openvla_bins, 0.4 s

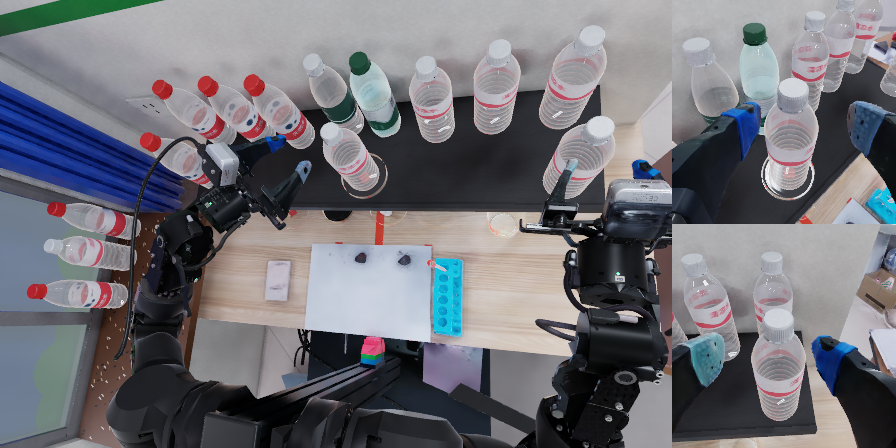R 300 -66 431, 22 -89 39, 93 8 -36, 55. L -61 -105 566, 77 -63 12, 62 68 -39, 55. Camera 897, -33 -22 -92

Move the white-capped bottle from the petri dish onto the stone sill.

129 128 128 128 129 128 153 128 128 127 129 127 128 152
